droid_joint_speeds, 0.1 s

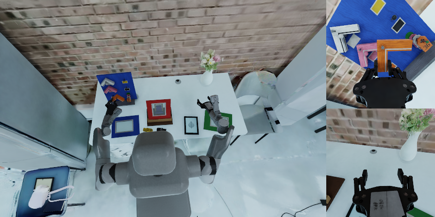R joints -5 14 32 -124 3 49 44, 465 -343 220, 94 21 -28, 22 -98 1, 70. L joints 3 24 -4 -94 24 -8 -12, 559 314 137, 98 -18 -1, -13 -65 -75, 22. Camera -121 -28 1220, 47 -2 -88, -7 -100 -1

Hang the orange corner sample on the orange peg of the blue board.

[0.00, 0.00, 0.00, 0.00, 0.00, 0.00, 0.00, 0.00, -0.40, -0.01, -0.02, 0.99, -0.25, -0.59, 0.05, 1.00]
